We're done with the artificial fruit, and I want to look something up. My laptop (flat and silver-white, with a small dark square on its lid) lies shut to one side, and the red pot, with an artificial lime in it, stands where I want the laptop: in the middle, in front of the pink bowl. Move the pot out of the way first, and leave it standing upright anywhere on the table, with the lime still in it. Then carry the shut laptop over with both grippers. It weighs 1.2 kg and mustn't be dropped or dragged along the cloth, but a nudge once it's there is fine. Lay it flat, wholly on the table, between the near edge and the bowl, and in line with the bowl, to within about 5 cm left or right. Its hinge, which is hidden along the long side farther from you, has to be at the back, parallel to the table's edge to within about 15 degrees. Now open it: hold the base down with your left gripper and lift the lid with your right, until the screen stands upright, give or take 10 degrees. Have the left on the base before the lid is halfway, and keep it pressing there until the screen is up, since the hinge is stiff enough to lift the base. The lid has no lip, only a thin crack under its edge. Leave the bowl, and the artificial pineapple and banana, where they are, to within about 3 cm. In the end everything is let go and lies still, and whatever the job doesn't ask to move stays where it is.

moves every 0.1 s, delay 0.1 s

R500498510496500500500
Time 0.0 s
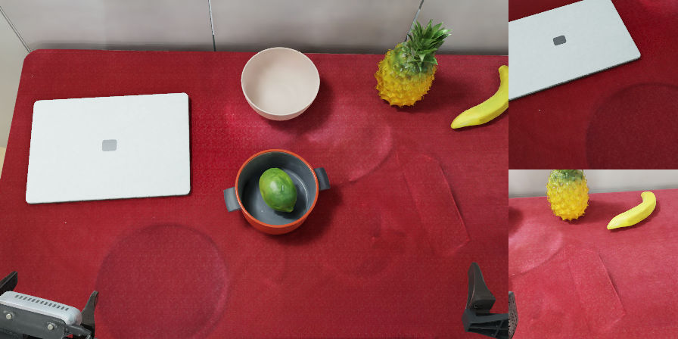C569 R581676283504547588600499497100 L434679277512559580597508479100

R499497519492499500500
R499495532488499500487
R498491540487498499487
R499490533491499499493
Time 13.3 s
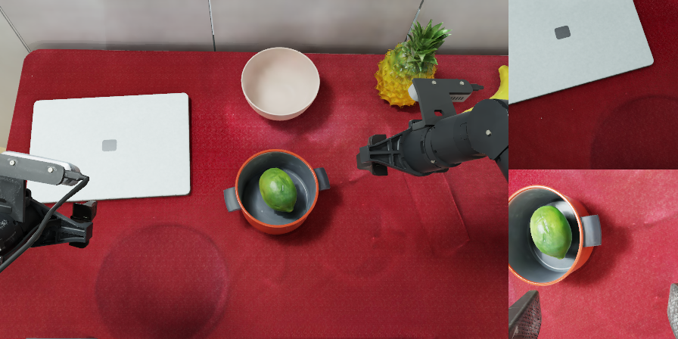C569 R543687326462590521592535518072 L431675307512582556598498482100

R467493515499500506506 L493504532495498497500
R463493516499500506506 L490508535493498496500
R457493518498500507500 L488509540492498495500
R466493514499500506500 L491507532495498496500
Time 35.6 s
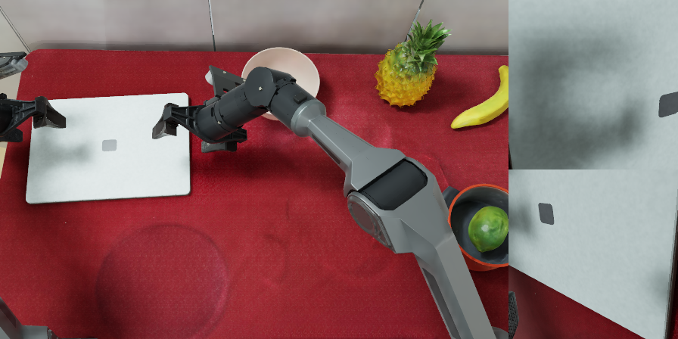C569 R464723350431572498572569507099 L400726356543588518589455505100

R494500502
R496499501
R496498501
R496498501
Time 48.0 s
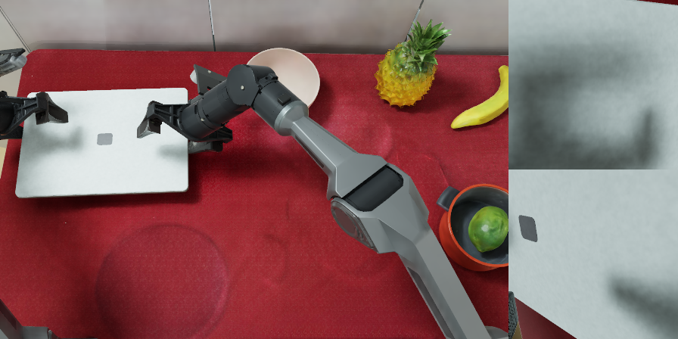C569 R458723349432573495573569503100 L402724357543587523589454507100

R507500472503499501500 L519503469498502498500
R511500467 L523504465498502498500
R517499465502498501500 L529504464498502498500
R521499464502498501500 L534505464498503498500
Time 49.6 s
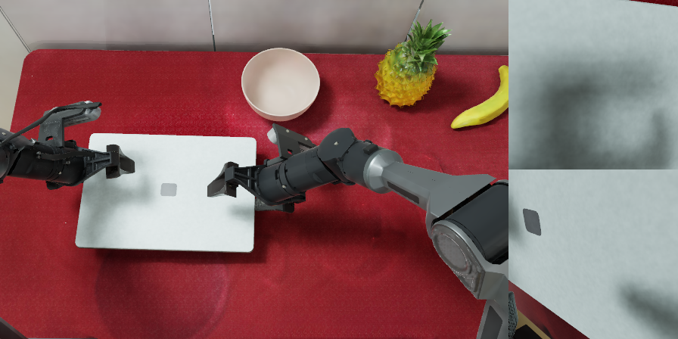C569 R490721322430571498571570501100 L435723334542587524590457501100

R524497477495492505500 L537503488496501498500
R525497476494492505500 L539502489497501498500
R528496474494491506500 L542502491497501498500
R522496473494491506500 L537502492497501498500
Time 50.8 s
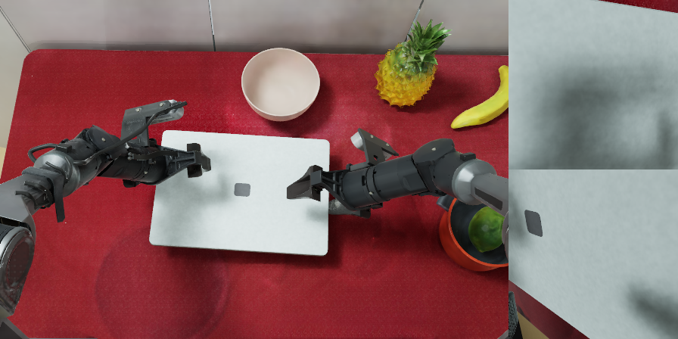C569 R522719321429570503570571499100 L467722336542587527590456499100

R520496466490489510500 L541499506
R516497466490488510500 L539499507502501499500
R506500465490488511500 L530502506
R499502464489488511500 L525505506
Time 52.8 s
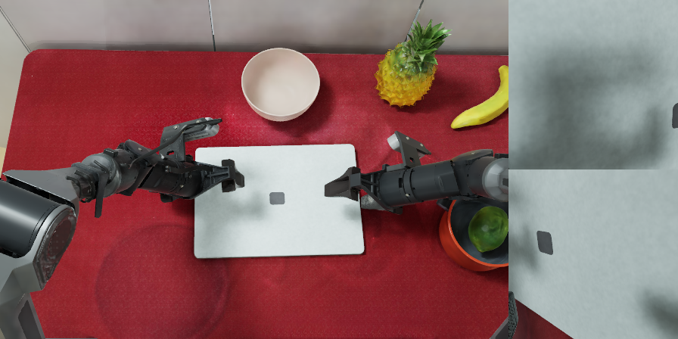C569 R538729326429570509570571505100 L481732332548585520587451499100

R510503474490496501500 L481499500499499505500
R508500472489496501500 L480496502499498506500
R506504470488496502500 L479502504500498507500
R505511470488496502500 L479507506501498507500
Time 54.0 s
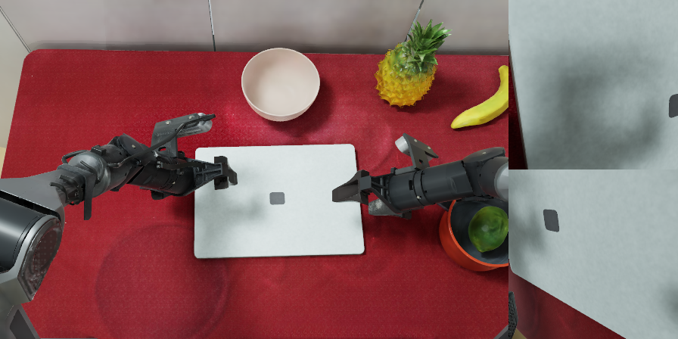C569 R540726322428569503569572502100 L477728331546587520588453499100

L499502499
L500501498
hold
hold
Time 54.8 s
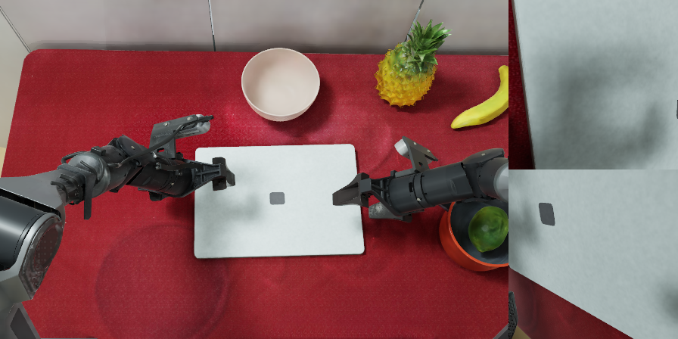C569 R540727321428569502570572501100 L476729331545587519589454500100

R496495480496494497500 L496495497500502497500
R494496468493489494500 L495491494500504494500
R492498458491485492500 L495488490500505492500
R494502453489483489500 L497485487501507490500
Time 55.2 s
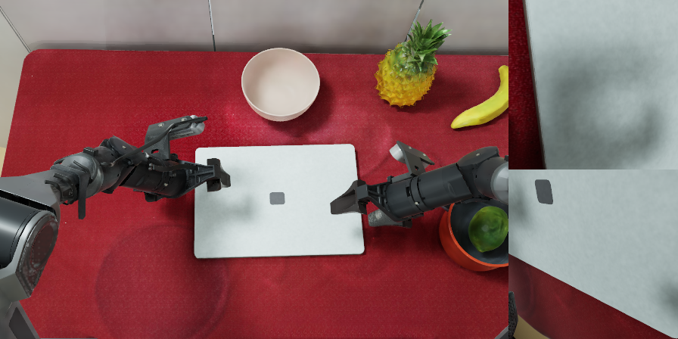C569 R539726315431572493572569503100 L474729330548586519587451499100

R497504452489482488500 L499486485501507490500
R502506454490482486500 L501487483501508489500
R505507457491483485500 L503489481501507489500
R509508460492483484500 L503489480501507489500
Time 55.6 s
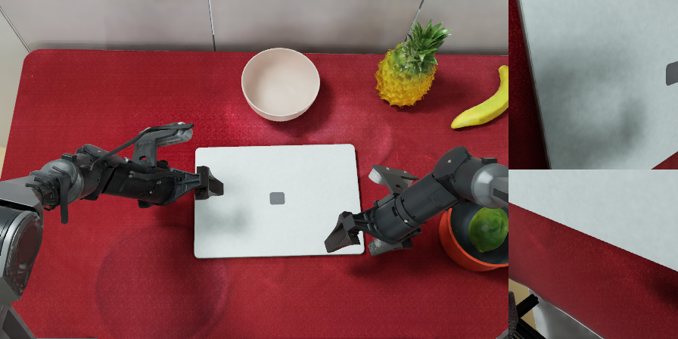C569 R538728300445578471580560511100 L473726325557581515582443493100

R512508463493483483500 L504489480501507489500
R516507467495483483500 L504489481501508489500
R518507469496484482500 L504489481501508489500
R520506474498484482500 L504489480501507489500
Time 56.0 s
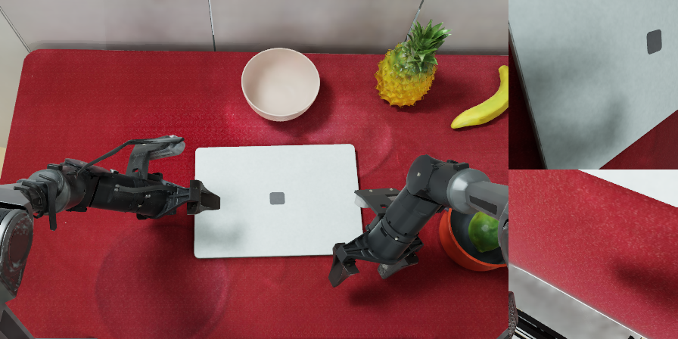C569 R541730290464583457585547521100 L472725320565575512576436489100

R521506478499484481500 L504489479501507488500
R522505483501484481500 L503490479501507488500
R523504486502484481500 L503490480502507488500
R524504490504484482500 L503491480501507488500
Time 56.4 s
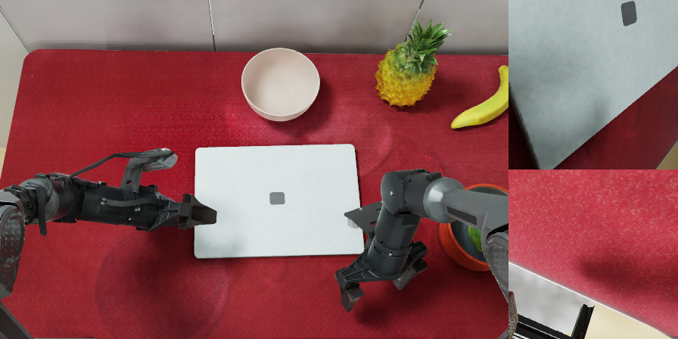C569 R548733283494587452588528540100 L472723313574567508567428482100

R524504493505484482500 L503492479500507488500
R523503498506484482500 L504492479500507489500
R521502502508483482500 L503492479500507489500
R520501506509484483500 L503492482500506490500
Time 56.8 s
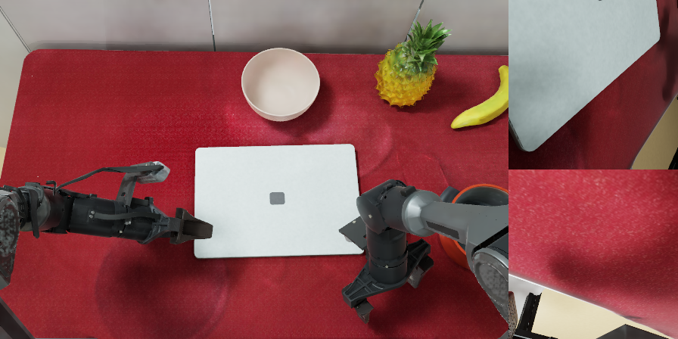C569 R554734281520589459582508557100 L472722307580559503558422478100

R518501508510484484500 L503492484500506491500
R516500511511484485500 L503494488500504493500
R513499513512483486500 L503495492499503495500
R509498516513483487500 L503496494499502497500
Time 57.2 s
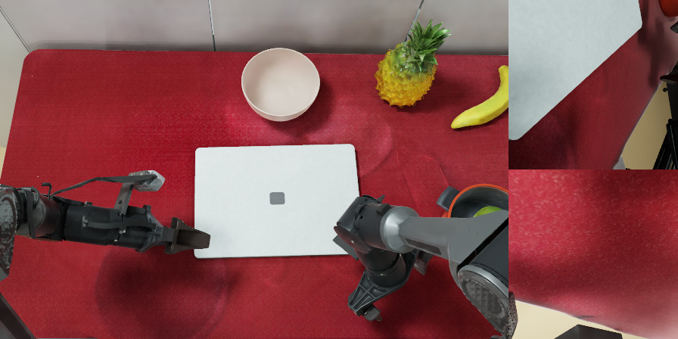C569 R559734285541588476569487571100 L473721304584554501552419475100

R506497518514483488500 L503495496499502497500
R502496520515483490500 L502495496499502497500
R499496521515483491500 L502495496499502497500
R495495522516483492500 L502496497
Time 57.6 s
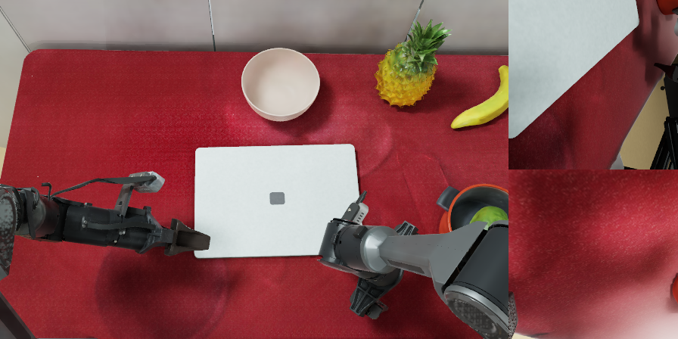C569 R559733291553585499552468580100 L473720303585553500551418474100

R491495522516483493500 L501498498
R486494522517482495500
R483494522517482497500
R479493520517482499500
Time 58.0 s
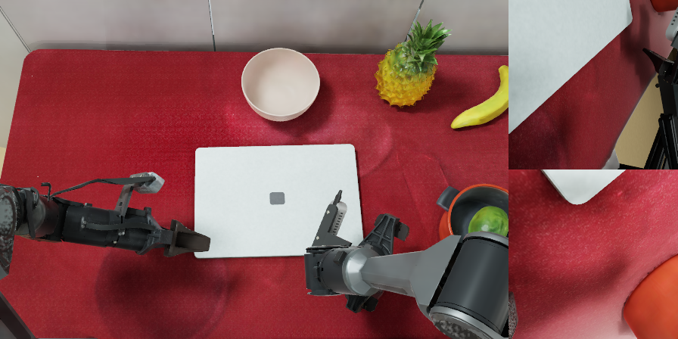C569 R555731299556579526533451581100 L473720302586552499549417474100

R475493519516482500500
R470493516516481501500
R468493514515481502500
R464493511515480503500
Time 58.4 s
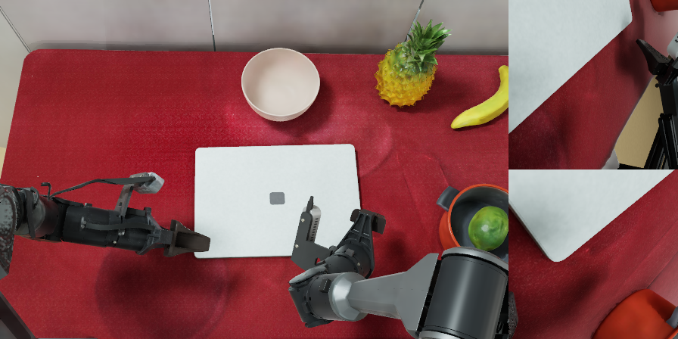C569 R547730304549573547519438576100 L473720302586551499549417474100

R462493509514480504500
R459493505513480506500
R458494502513480507500
R471496500509487505500
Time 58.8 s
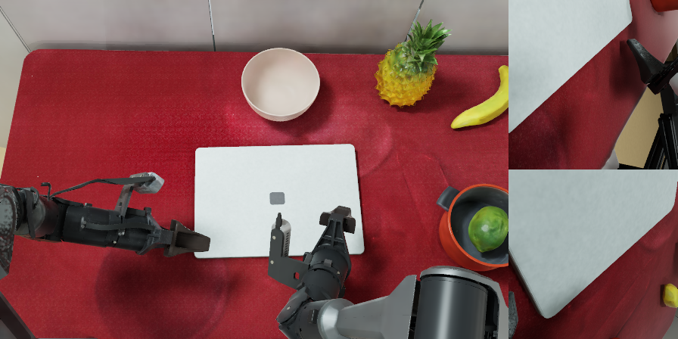C569 R532727307529566570504426567100 L473720302586551499549417475100

R471498497507487505500
R469499496507486505500
R472499496506488505500
R474502495505489505500
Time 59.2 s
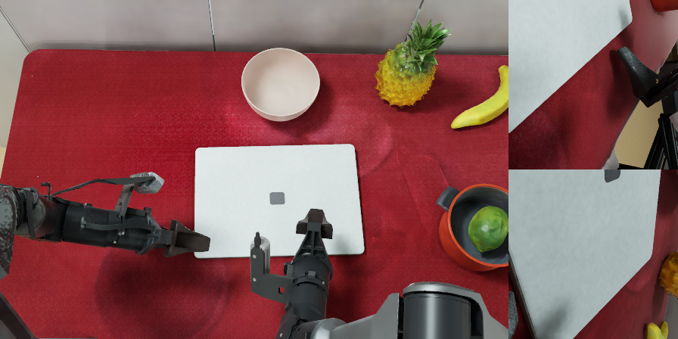C569 R522727306513561578499421561100 L473720302586551499549417475100

R478504495504491504500
R479505495504492504500
R484504496503494503500
R488505498502495503500
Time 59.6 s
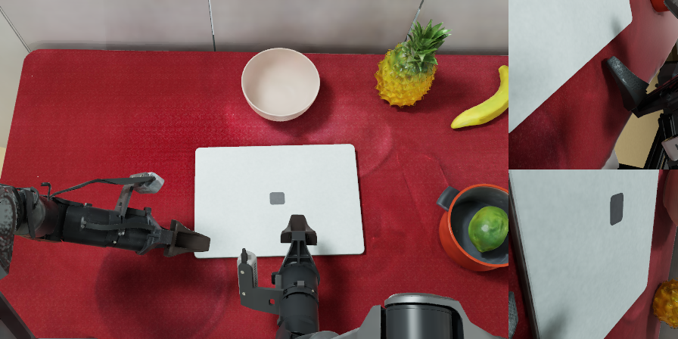C569 R515728304503558582495418558100 L473720302586551499549417475100

R491506499502497503500
R492507499502498502500
R493506498502498502500
R494506499
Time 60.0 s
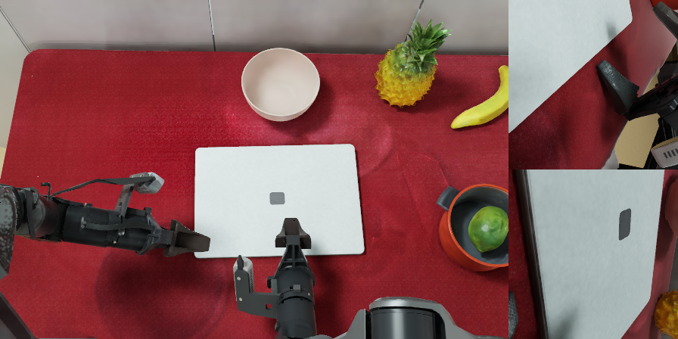C569 R513731304500556583495417556100 L473720302586551499549417475100

R495508499
R496510498
R497510498
R497509497
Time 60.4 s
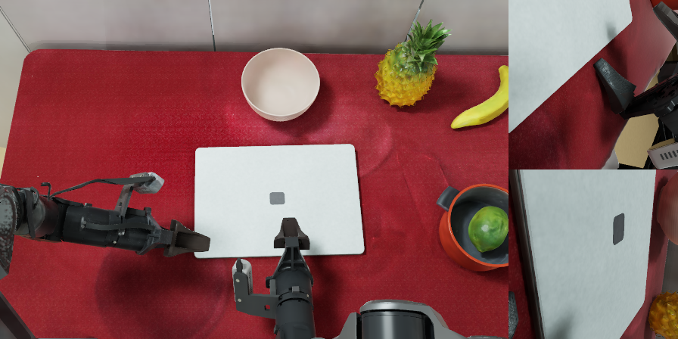C569 R512731305499553585496415553100 L473720302586551499549417475100

R497510496497499500500
R497510496497499500500
R498510496496499500500
R498509496496499500500
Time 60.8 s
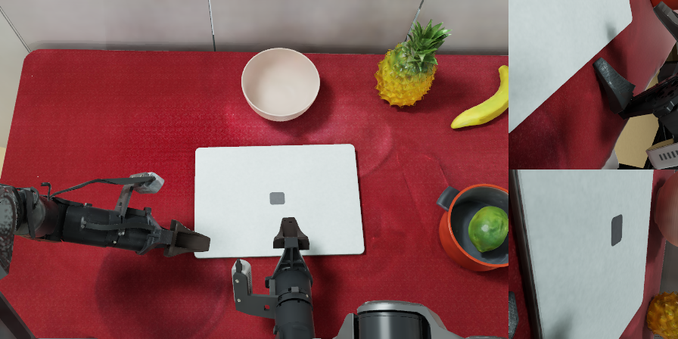C569 R512731305499552586496414552100 L473720302586551499549417475100

R498510496496499500500
R498510496496499500500
R498509496496499500500
R498509496496499501500
R498509496496499500500
R498510496496499500500
R498510495496499500500
R498509496497499500500
R498508496497499500500
R498508497497499500500
R498508497496499500500
R498508497496499500500
R498508496497499500500
R498508496497499500500
R498508496497499500500
R499508497496499500500
R499508497496499500500
R497502501497500500500
R495495505497501500500
R496496507497501500500
R497498507497501501500
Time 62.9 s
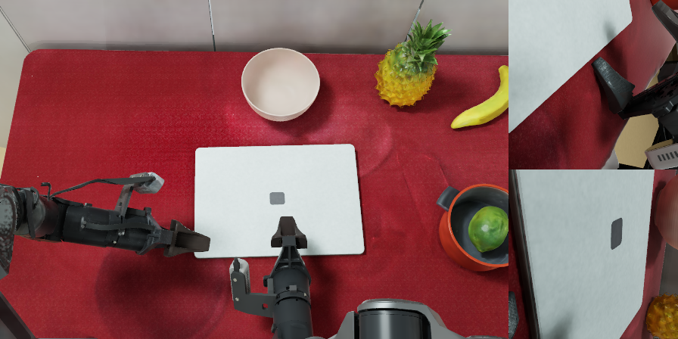C569 R511731306499553585495415553099 L473720302586551499549417475100

R499498507
R500498507
R500498507
R500498507
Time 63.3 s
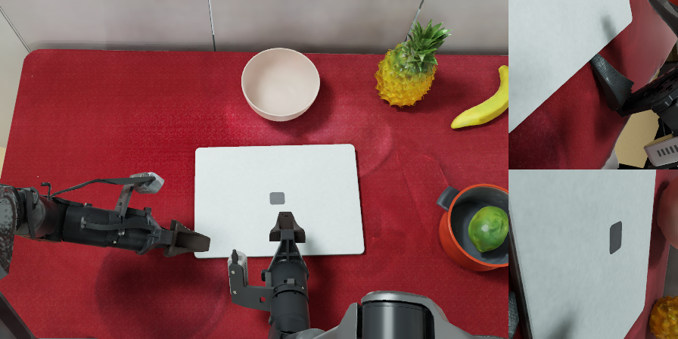C569 R511731307500554584496416554099 L473720302586551499549417475100

R500498508
R500497510
R500495511
R500493511
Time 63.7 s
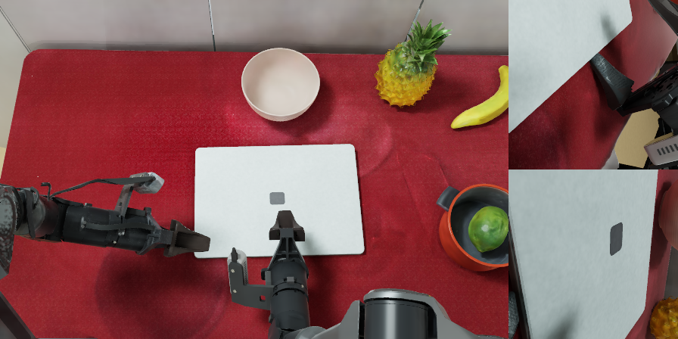C569 R511731308499555583495417555099 L473720302586551499549417475100

R501490512
R501487513
R501484513
R501481513503501501500
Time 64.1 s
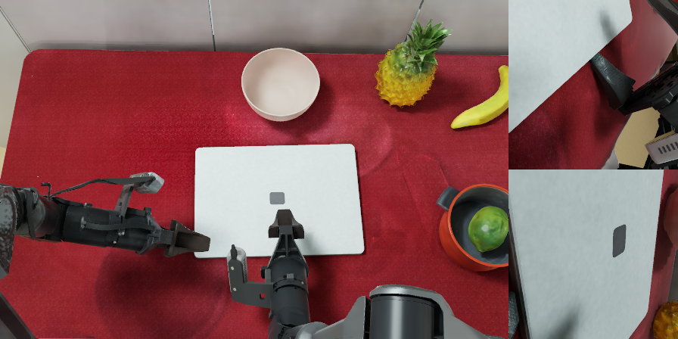C569 R510731308499558582494419558099 L473720302586551499549417475100

R501478513504502502500
R501474513505502502500
R502470512506502502500
R502467512507503502500
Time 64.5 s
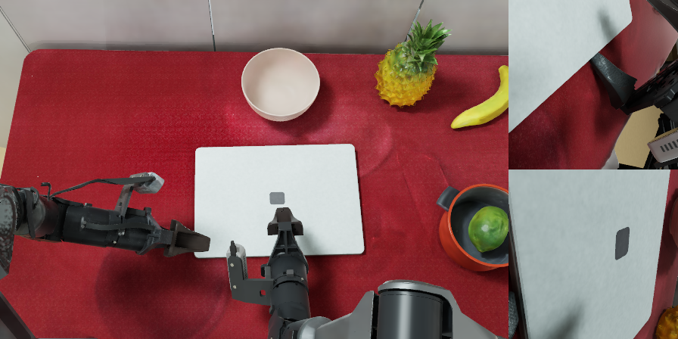C569 R510731308498560580493420560100 L473720302586551499549417475100

R502466512507503502500
R502464512507503502500
R502463513507503502500
R502462513508503502500
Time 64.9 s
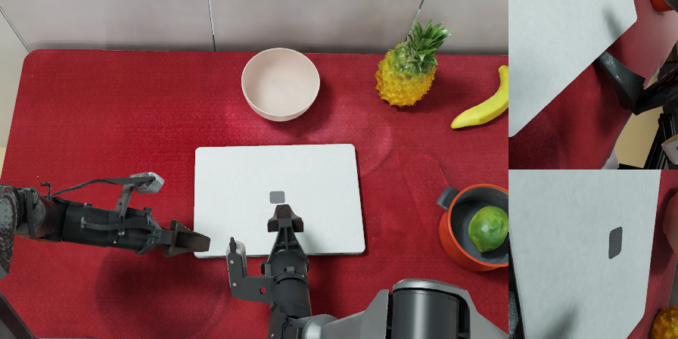C569 R510728309498561579493421561100 L473720302586551499549417475100

R502467509508503502500
R502471505508504502500
R502478500508504502500
R503484497508504502500
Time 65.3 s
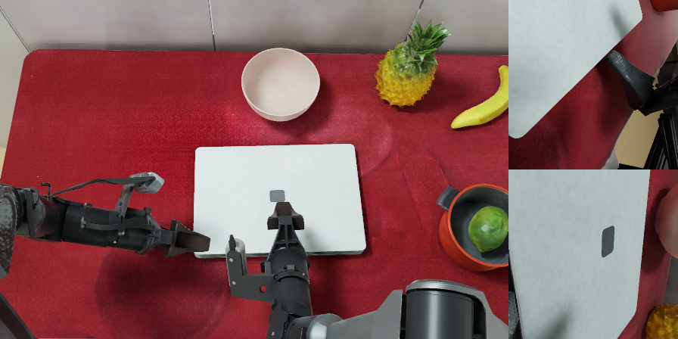C569 R510725309498561579493421561100 L473720302586551499549417475100

R503490496505503502500
R504497496503503502500
R505503497503503500500
R506504497503502500500
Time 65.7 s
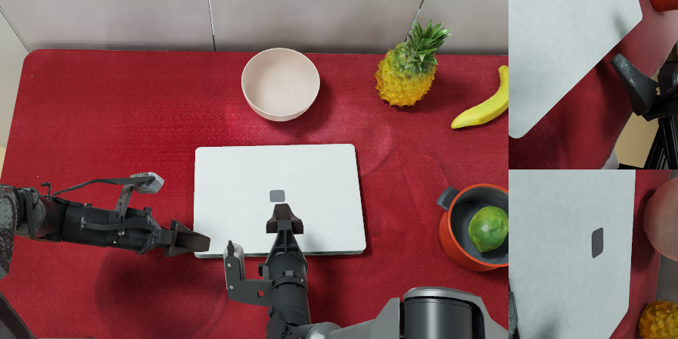C569 R509723307497557582495418557100 L473720302586551499549417475100

R506501498503502500500
R506500500503502500500
R505501502503501499500
R505502503503501499500
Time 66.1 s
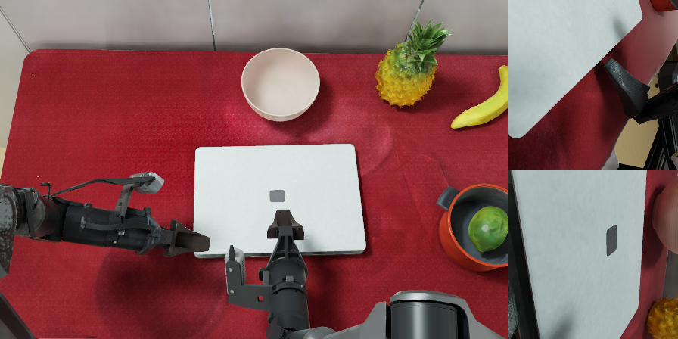C569 R509726306498557582496418557100 L473720302586551499549417475100

R505502503503501499500
R505500503503501500500
R504497503503501500500
R504495503
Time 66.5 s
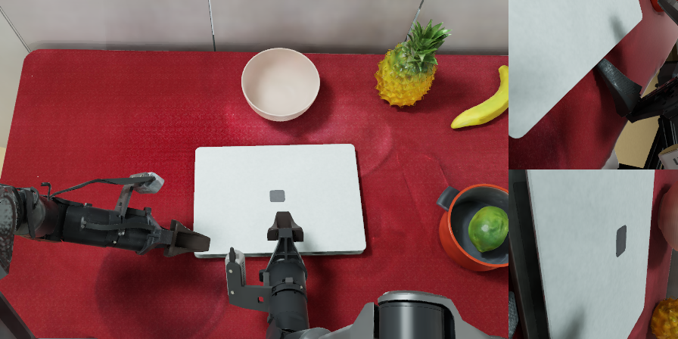C569 R510728306499557582496418557100 L473720302586551499549417475100

R505494503
R505494503
R505494503
R504494503
R503495502
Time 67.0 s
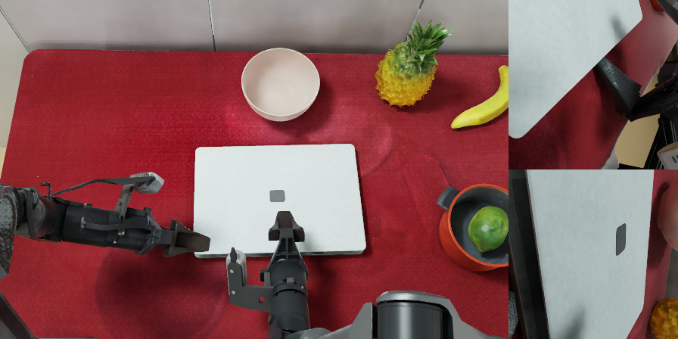C569 R510728306499556583496417556100 L473720302586551499549417475100

R501496501
R500497501
R499497500
R499498500
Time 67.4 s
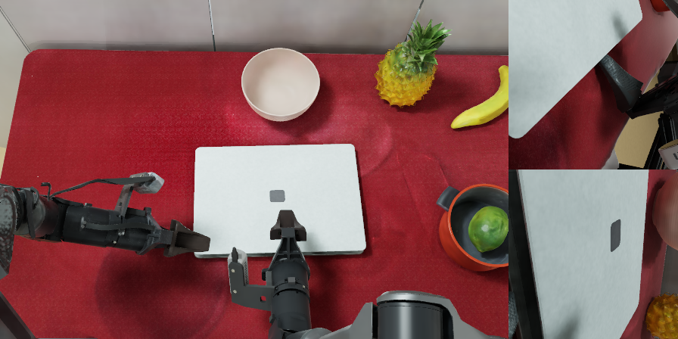C569 R511728307500555583496417555100 L473720302586551499549417475100

hold
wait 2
R500501504 L500500501
R500502507 L501501502
R500502509 L501501501
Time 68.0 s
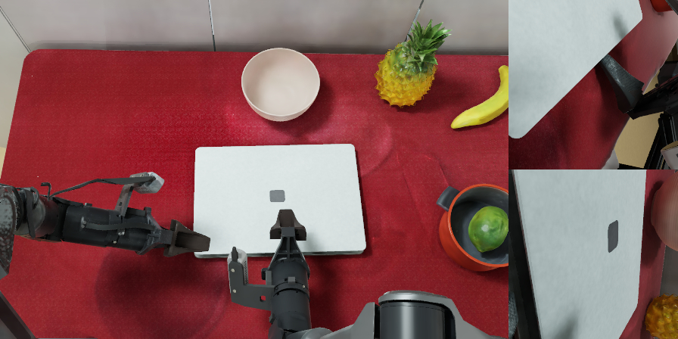C569 R511727307499555584496416555100 L473720302586551499549417474100

R499503510 L500500500
R498503508
R498502506
R497499503
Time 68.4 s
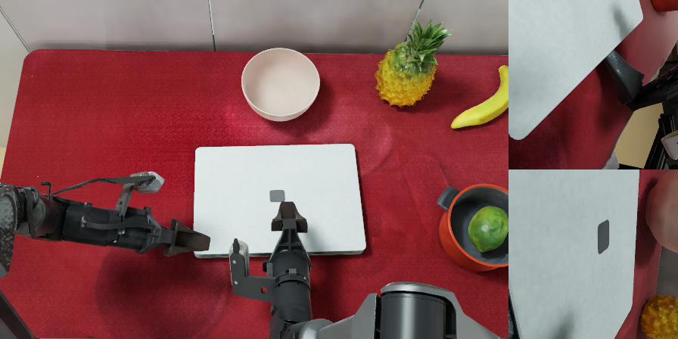C569 R511727310500554584496416554100 L473720303586551499549417475100

R496495501
R496486502 L501500501500498499500
R496478504 L502499501500496498500
R497472507 L505499501500496497500
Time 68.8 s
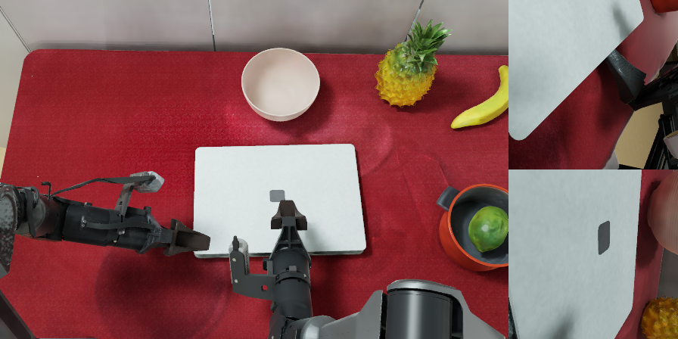C569 R511726310499556583495417556100 L473720303586551499549417475100

R497468509 L507499500500498497500
R497467511 L513499499500499496500
R497467512 L517499498500500495500
R497468514502501501500 L518501497500500495500
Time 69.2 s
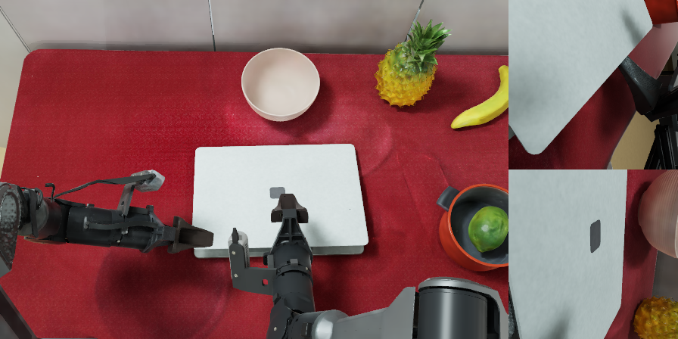C569 R511720311499558581494419558100 L475720304587549502548416476100

R497468515502501501500 L517503497500500496500
R497469515503501501500 L512510497
R496470515504501502500 L507515498
R496472515504501502500 L503517498
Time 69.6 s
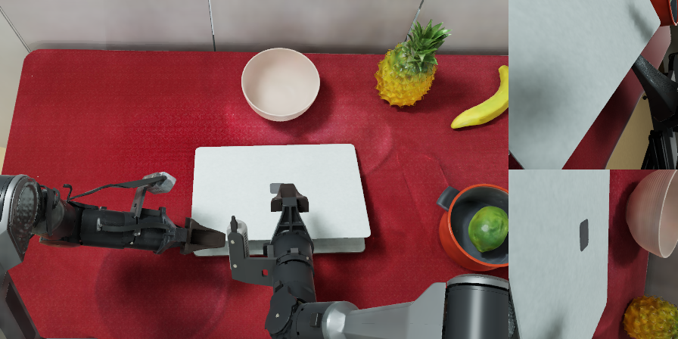C569 R511714313499559580494420559100 L480722304589546502545414477100

R496472516504502502500 L502516498
R496472517504501502500 L501514498
R496471518504501502500 L500514498500501501500
R496468521504501502500 L499512497499501502500
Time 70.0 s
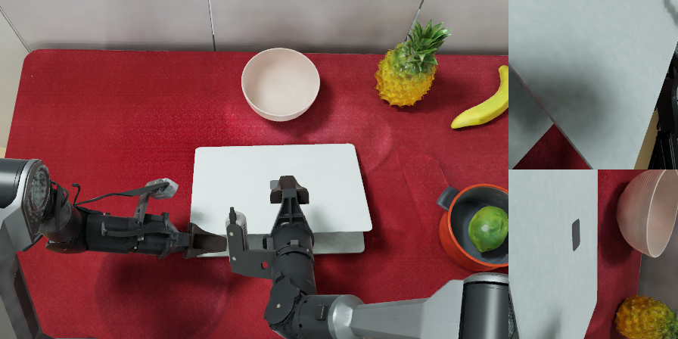C569 R511710315499560580493420560100 L480727303589545502545413477100

R496467523504500502500 L498511497499500504500
R496464527503499502500 L497509497499500504500
R496462529503498502500 L497510497499500504500
R495461533503496502500 L497510498500500504500
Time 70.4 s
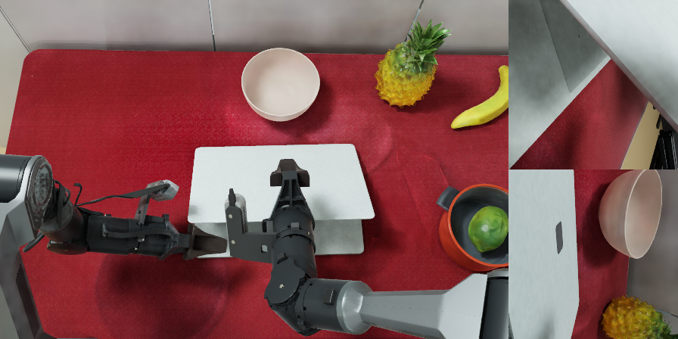C569 R510704320498560580494420559100 L480728303589545502545413478100

R495460536503495502500 L497510498500500504500
R494461540503494502500 L497510498500500504500
R494461544503494502500 L497510498499500504500
R494463547503493502500 L497510498499500504500
